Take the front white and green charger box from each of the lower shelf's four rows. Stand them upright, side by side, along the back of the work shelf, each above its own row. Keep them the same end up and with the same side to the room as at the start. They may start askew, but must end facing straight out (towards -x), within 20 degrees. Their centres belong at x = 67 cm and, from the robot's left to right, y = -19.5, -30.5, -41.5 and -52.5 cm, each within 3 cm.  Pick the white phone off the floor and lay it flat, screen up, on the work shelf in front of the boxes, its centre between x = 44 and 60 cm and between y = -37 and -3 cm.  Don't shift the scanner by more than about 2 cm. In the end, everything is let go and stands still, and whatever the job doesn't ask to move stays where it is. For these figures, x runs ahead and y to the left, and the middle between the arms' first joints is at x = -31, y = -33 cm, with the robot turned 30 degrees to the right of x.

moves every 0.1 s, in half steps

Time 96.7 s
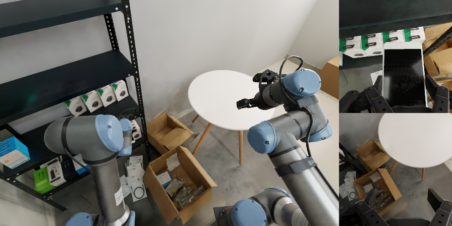C549 R588643379498586552600500504088 L425752417480589541590500544073

L519414459502504501490
L515438467
L508464477
L505484489
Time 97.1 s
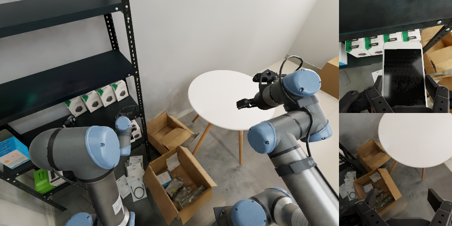C549 R588643379498586552600500504088 L427741412480588542591500542073

L501498496
hold
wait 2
L475504524
L408508583499502498490
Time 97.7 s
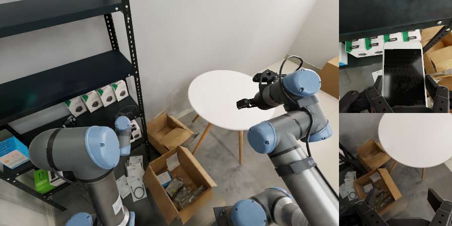C549 R588643379498586552600500504088 L425741414480589542591500542073

L311514651
L233520676
L309516611
L320516579501502502490
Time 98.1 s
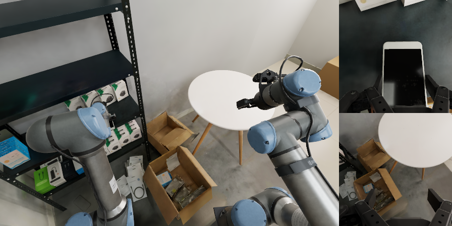C549 R588643379498586552600500504088 L388744439481589542591500541073

L372512547
L385508542
L473504507
hold
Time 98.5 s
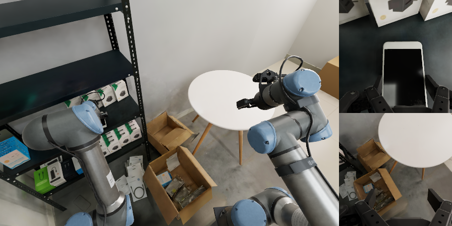C549 R588643379498586552600500504088 L373745444481588543591500541073

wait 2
L500508500
L500514500
L500518500499500498490
L501516498
L498514499
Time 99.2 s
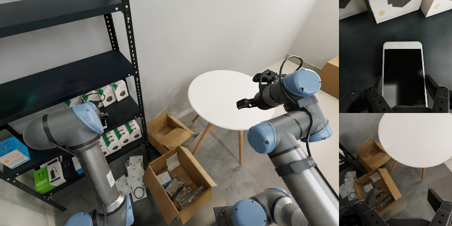C549 R588643379498586552600500504088 L373747444482589542591500540073

L498512499
L498508499
L500504500
L500504500
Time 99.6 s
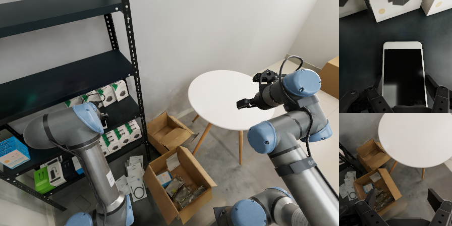C549 R588643379498586552600500504088 L373748444482589542591500541073

L500504500500500500515
L500502500500500500515
L500502500500500500515
L500502500500500500508
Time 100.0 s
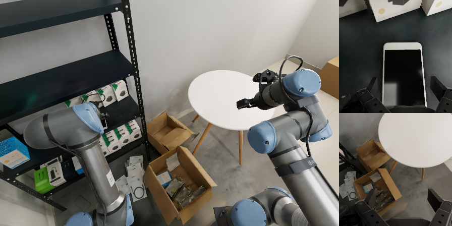C549 R588643379498586552600500504088 L373749444482589542591500541088

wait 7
L500492500
L500484500
L500476500
L499472502
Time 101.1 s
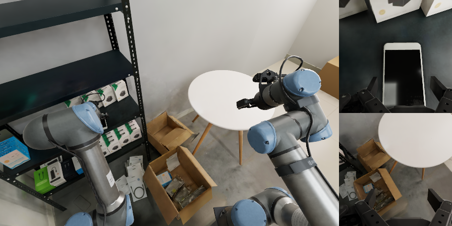C549 R588643379498586552600500504088 L373747444482589542591500541087

L499480502
L498488501
L498494501
L499494502
L499496502
L499496502
L499496502
L499496502
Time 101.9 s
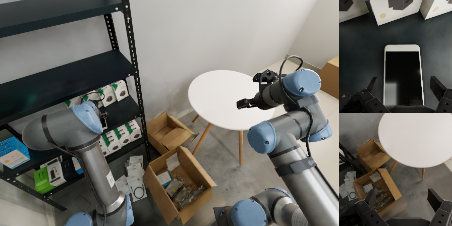C549 R588643379498586552600500504088 L373745444482589542591500541087

hold
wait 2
L504496493
L514488471506500502500
L529476437511500505500
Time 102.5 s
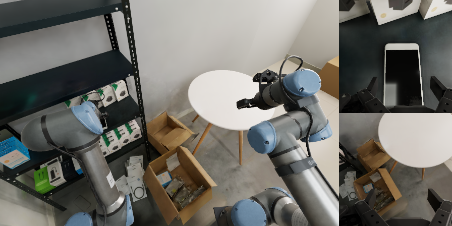C549 R588643379498586552600500504088 L373744443481588543591500541087

L543464406516500508500
L553456386518500509500
L563454372520500509500
L564454368520500509500
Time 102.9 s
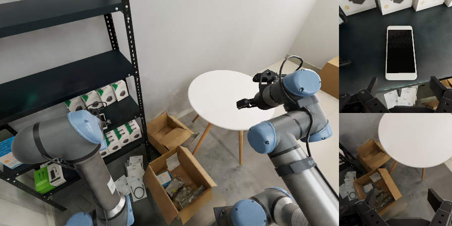C549 R588643379498586552600500504088 L384736421476581554591500541087

L560458375518500509500
L548466397514500508500
L530480431511500505500
L514492469
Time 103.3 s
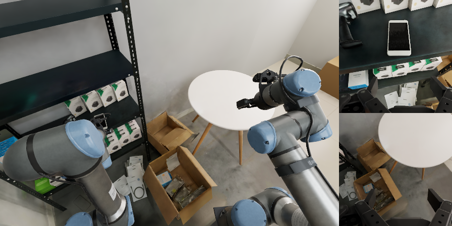C549 R588643379498586552600500504088 L391730404473574561591500541087

L504500493
hold
hold
hold
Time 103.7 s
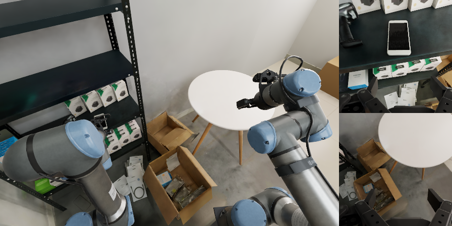C549 R588643379498586552600500504088 L391730403473574561591500541087

hold
hold
hold
hold
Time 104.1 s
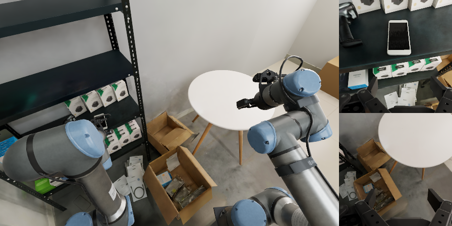C549 R588643379498586552600500504088 L391730403473574561591500541087

hold
hold
hold
hold
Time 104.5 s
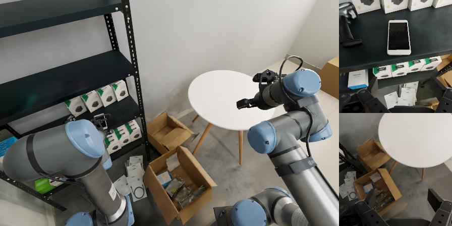C549 R588643379498586552600500504088 L392730403473574561591500541087

done
